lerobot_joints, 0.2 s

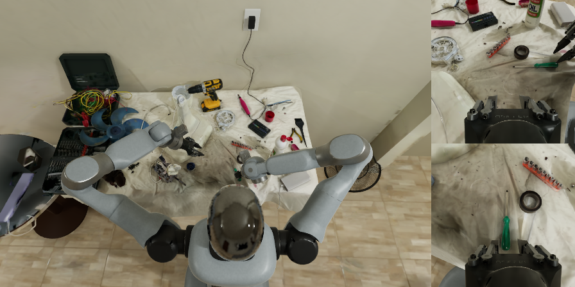R joints -121 -63 77 128 158 -10 45, 382 -58 57, 33 13 -94, 38 -92 0, 34. L joints 112 35 -62 -106 -80 26 35, 474 137 131, 19 -54 -82, -94 -34 1, 42. Camera -160 33 1273, 51 3 -86, 2 -100 -2
{"right_j1.pos": -121.5, "right_j2.pos": -62.9, "right_j3.pos": 77.3, "right_j4.pos": 127.5, "right_j5.pos": 158.3, "right_j6.pos": -10.2, "right_j7.pos": 45.1, "right_grip.pos": 33, "left_j1.pos": 111.7, "left_j2.pos": 35.3, "left_j3.pos": -62.2, "left_j4.pos": -105.6, "left_j5.pos": -80.2, "left_j6.pos": 26.0, "left_j7.pos": 35.0, "left_grip.pos": 41}

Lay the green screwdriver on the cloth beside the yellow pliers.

{"right_j1.pos": -123.2, "right_j2.pos": -61.7, "right_j3.pos": 78.9, "right_j4.pos": 127.9, "right_j5.pos": 157.7, "right_j6.pos": -10.2, "right_j7.pos": 46.6, "right_grip.pos": 33, "left_j1.pos": 111.7, "left_j2.pos": 35.3, "left_j3.pos": -62.2, "left_j4.pos": -105.6, "left_j5.pos": -80.2, "left_j6.pos": 26.0, "left_j7.pos": 35.0, "left_grip.pos": 41}
